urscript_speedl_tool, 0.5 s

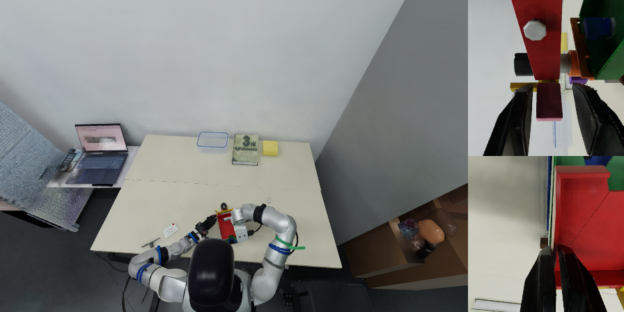R -6 899 314, -6 98 21, -97 0 -26, 2. L -111 914 339, 72 0 70, -1 100 1, 30. Camera 1021, -2 79 62, 100 2 0

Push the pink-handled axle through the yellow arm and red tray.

speedl(in_tool([0.000, 0.002, 0.000, 0.00, 0.00, 0.00]), a=5) # right
rq_move(255) # right
speedl(in_tool([-0.001, 0.002, 0.000, 0.00, -0.01, 0.00]), a=5) # left
rq_move(154) # left
